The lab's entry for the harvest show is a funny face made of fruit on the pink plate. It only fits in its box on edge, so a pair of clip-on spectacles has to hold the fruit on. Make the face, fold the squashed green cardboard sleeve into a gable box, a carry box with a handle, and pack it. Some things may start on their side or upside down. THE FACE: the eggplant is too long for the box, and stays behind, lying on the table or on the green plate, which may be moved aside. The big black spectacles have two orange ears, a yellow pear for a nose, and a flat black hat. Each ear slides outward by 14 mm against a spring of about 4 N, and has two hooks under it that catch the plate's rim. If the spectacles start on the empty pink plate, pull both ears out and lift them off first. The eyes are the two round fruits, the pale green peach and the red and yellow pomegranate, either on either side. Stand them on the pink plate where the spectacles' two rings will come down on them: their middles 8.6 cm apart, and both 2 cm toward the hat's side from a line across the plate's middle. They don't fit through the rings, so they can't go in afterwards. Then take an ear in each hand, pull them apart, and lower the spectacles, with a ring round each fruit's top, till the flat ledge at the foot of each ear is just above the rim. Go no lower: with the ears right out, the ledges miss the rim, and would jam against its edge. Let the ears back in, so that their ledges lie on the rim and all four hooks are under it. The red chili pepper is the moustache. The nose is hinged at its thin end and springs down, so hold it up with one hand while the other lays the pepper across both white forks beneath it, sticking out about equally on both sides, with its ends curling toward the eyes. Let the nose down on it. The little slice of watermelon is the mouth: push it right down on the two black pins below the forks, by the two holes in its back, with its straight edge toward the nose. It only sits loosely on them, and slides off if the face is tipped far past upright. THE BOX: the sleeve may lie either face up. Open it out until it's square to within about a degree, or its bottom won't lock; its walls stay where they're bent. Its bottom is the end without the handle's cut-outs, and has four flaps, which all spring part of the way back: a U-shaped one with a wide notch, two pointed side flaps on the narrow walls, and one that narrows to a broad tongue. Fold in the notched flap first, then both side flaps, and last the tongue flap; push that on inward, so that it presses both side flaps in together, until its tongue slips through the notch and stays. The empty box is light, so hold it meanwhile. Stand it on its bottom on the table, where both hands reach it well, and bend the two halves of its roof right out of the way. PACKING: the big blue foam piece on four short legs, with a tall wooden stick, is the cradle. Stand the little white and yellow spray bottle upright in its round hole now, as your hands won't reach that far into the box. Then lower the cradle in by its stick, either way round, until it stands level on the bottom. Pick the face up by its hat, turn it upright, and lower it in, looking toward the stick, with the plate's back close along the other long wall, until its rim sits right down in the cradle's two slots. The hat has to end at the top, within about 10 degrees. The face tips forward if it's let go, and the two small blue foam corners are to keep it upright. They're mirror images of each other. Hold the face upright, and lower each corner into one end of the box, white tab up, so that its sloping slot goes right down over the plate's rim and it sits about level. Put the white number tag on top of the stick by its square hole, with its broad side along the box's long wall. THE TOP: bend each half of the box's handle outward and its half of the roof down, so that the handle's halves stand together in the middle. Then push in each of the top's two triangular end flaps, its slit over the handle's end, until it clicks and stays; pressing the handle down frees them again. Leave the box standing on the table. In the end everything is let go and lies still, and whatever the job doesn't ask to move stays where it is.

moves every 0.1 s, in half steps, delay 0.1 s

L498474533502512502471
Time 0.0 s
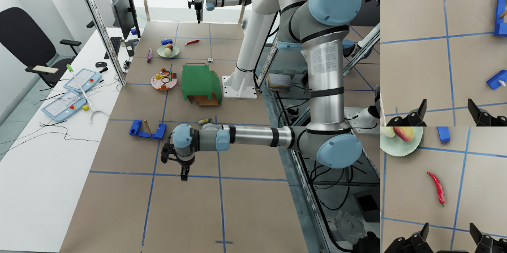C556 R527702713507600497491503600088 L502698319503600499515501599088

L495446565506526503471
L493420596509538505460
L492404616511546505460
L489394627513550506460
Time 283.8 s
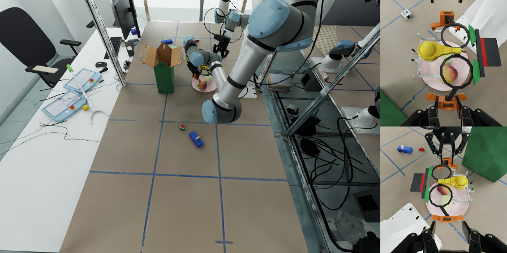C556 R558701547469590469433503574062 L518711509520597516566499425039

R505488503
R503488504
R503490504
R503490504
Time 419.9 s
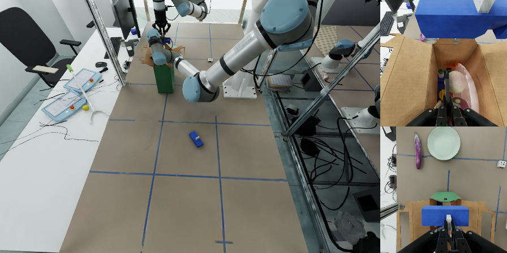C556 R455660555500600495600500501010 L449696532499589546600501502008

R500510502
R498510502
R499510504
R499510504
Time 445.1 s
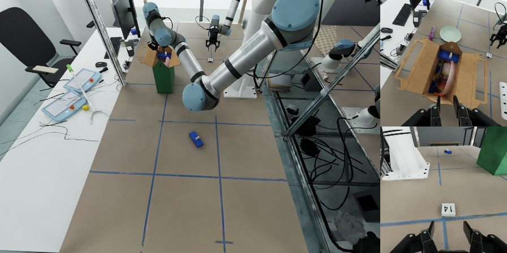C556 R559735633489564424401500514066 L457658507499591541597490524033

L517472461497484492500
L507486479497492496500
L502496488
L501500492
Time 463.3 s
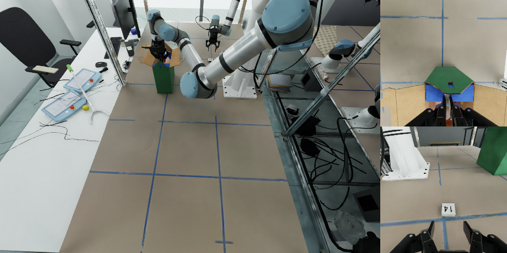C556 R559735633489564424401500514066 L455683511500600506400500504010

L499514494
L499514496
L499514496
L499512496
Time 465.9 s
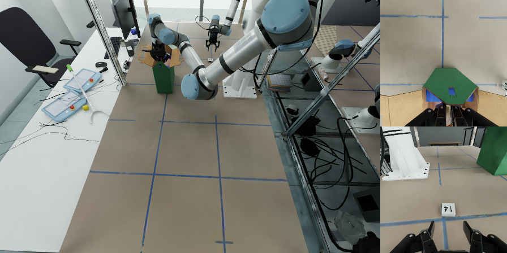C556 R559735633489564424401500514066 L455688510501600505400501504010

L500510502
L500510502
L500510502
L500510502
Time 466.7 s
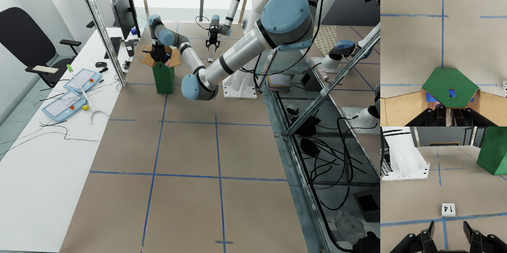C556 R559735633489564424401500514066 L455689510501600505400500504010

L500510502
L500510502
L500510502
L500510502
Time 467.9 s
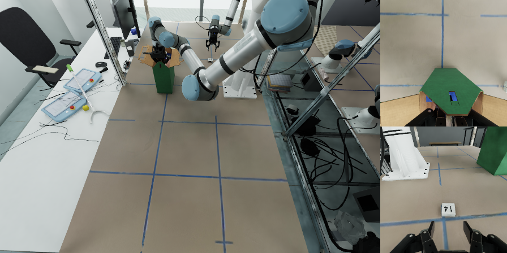C556 R559735633489564424401500514066 L455692510500600505400500504010

hold
L500498500
L500496498
hold
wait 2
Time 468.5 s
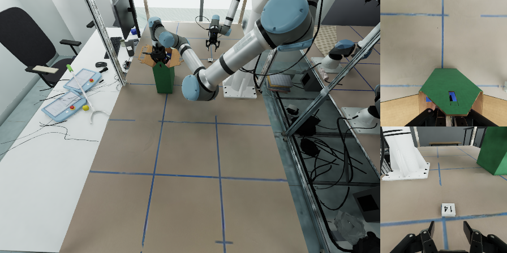C556 R559735633489564424401500514066 L455692510501600505400501504010

hold
hold
L500498502500500502514
L500498502500500502514
L500498502500500500514
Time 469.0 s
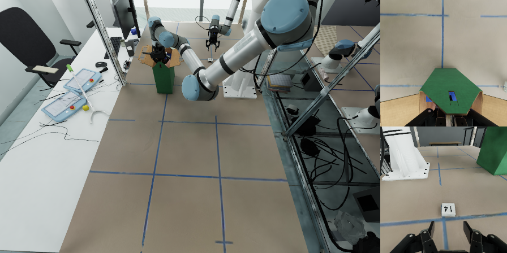C556 R559735633489564424401500514066 L455691509501600505400500504010

L500500502500500500514
L500502502500500500509
hold
hold
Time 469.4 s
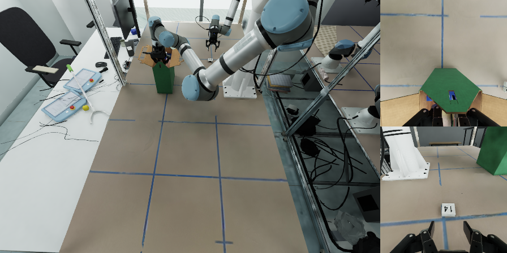C556 R559735633489564424401500514066 L455691510500600505400500504024

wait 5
L502454500
L502404500
L504358499
L502324498500504502500
L502358500
L510392499503520506500
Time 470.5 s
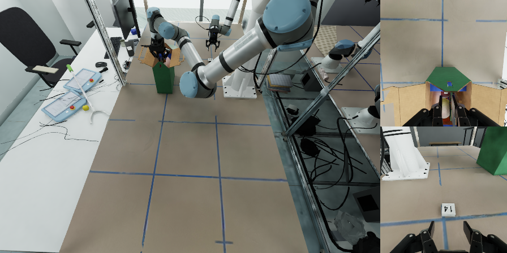C556 R559735633489564424401500514066 L455677510500600505400500504024

L518428498503534510500
L524454499504548514500
L528468498504556518500
L530480496505560520500
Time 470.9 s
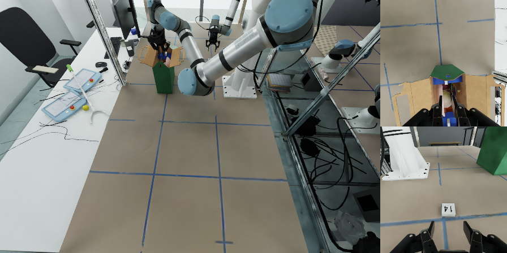C556 R559735633489564424401500514066 L457667510497600506401496516024

L532486498505564520500
L532488500507566519500
L534490499507566519500
L534490499507566521500
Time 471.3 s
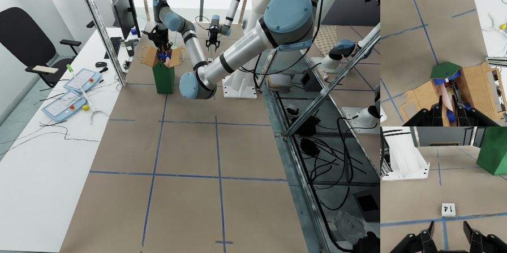C556 R559735633489564424401500514066 L460665510492599510410488541024

L534490499505566522500
L534490497505566522500
L534490497503566522500
L534492497501564524500
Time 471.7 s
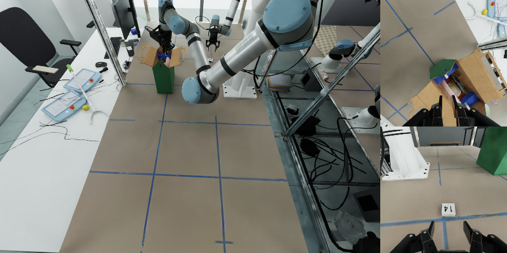C556 R559735633489564424401500514066 L464663510486598516425479563024

L534492497498564527500
L534492499498562527500
L534490499496562529500
L534490499496562529505
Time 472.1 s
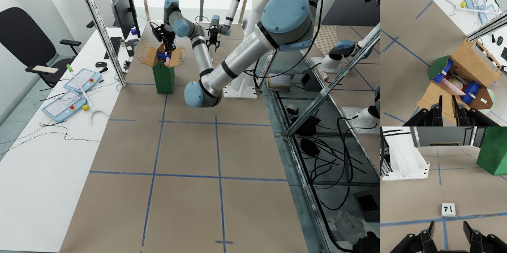C556 R559735633489564424401500514066 L468662510481596520447473581024

L534490499494562529505
L534492497494562529505
L534492497494562529505
L534494497492562531500
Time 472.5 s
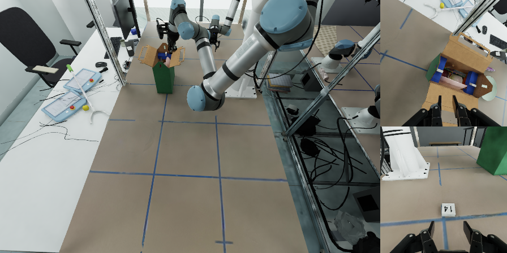C556 R559735633489564424401500514066 L472661511475594524473470592028

L532496498492562531500
L532498498490562532500
L532500498490562532500
L532504498488560534500
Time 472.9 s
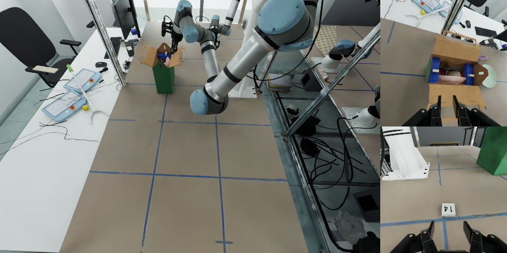C556 R559735633489564424401500514066 L475661511470591528502471596029

L532506500488560534500
L532508500487558534500
L532510500487558534500
L532512498485558536500
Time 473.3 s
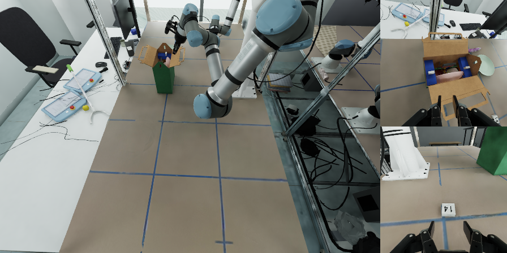C556 R559735633489564424401500514066 L479661511465588532529478593029

L532512498485558536500
L532514498485556536500
L530514498485556536500
L530514498485556538500
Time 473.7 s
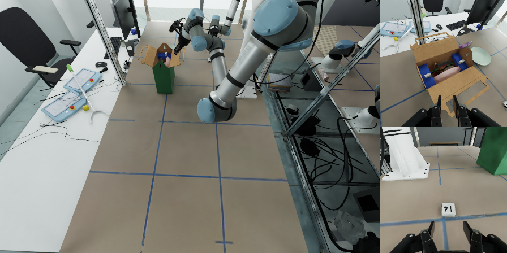C556 R559735633489564424401500514066 L483663511460584535553490584029

L530516498485556538500
L530516498485556538500
L532516498483554539500
L532514498481552539500
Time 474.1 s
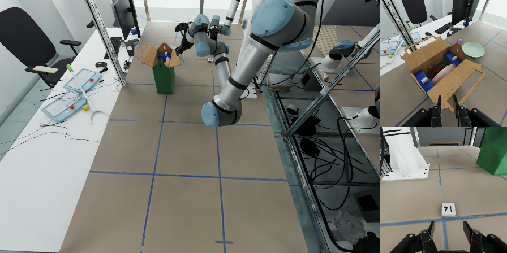C556 R559735633489564424401500514066 L486665511456580540572505570029

L532514498477550541500
L530514498476548544500
L530514498476546544500
L524510499481536535500
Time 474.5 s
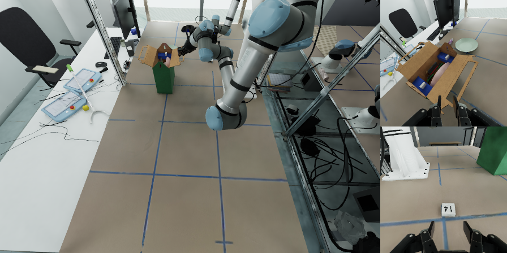C556 R559735633489564424401500514066 L490667511451576543582523552029

L522510499482534533500
L520510497484532530500
L520508497486530528500
L520508497485528526500
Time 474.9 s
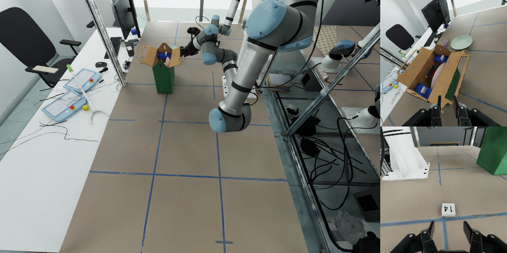C556 R559735633489564424401500514066 L492668511447572545584539537029

L518508498485528526500
L518508498485526524500
L516506498487524522500
L514506498489522520500
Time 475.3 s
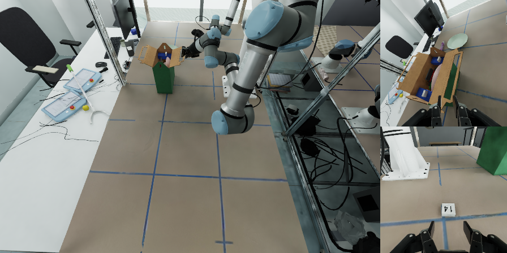C556 R559735633489564424401500514066 L495670511445568547583551523029

L514504498491520519500
L512504498490518517500
L512504498492516517500
L510504499492514515500
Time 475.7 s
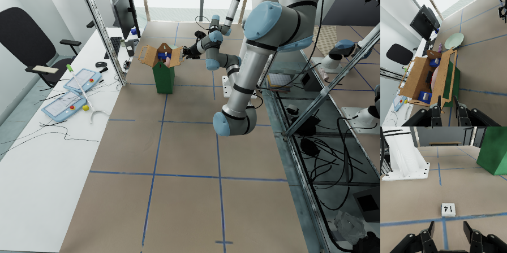C556 R559735633489564424401500514066 L496670511444566549581557515029

L510502499492514513500
L508502497493512511500
L508502497493510511500
L508502497495510511500
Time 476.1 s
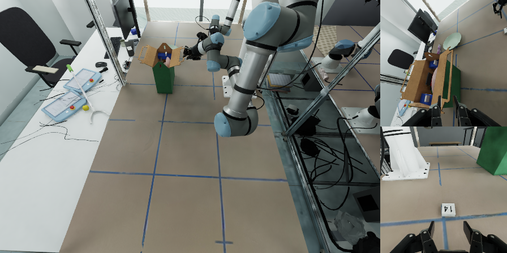C556 R559735633489564424401500514066 L497671511443565550578562508029

L508502499495510511500
L508502499493510511500
L508504499493512511500
L508504497493512511500
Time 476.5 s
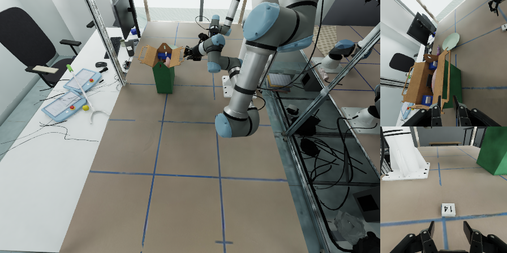C556 R559735633489564424401500514066 L498671511442563551575566504029

L508504497493512511500
L508506497493512511500
L506506497495510509500
L504504497495506507500
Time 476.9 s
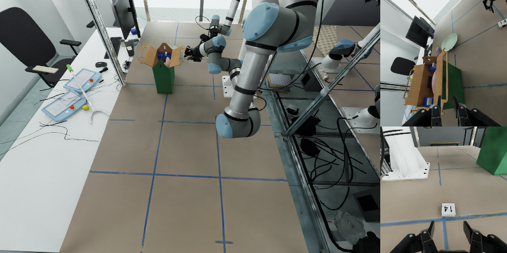C556 R559735633489564424401500514066 L499671511442562553572569499029

L502504498
hold
hold
hold
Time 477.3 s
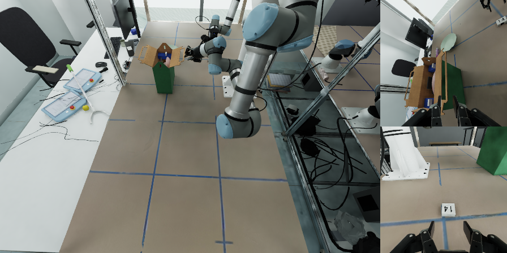C556 R559735633489564424401500514066 L499672511441561553570571496029

hold
R499506490
R495512480
R494518471
R491524465500502500500
R491526461
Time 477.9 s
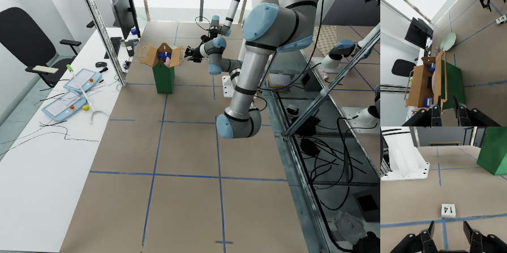C556 R559736631489564424401500514066 L499672511441561553570571496029

R490526459
R493522465
R493524465
R493526465
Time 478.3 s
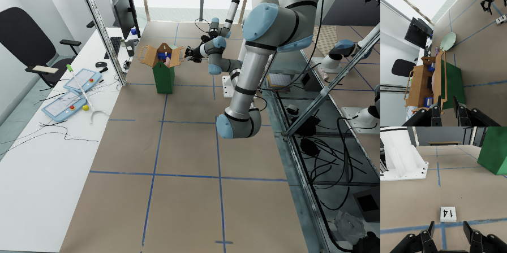C556 R558739627488564424401500515066 L499672511441561553570571496029

R493528465
R493530463
R493530463
R493532461500502500500
